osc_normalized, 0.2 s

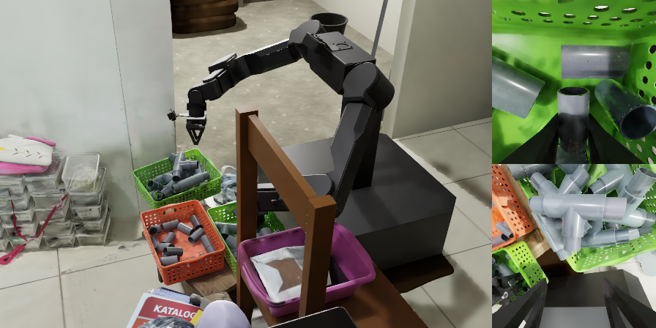R 456 -182 220, 11 24 -96, -33 -91 -26, 59. L 361 148 32, -10 -12 -99, -99 -9 11, 29. Camera 859 1489 1279, -28 -78 -56, -94 34 0

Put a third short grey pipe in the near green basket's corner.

[0.000, 0.000, 0.000, 0.000, 0.000, 0.000, -0.20, -0.001, 0.001, -0.002, 0.000, 0.000, 0.000, 1.00]
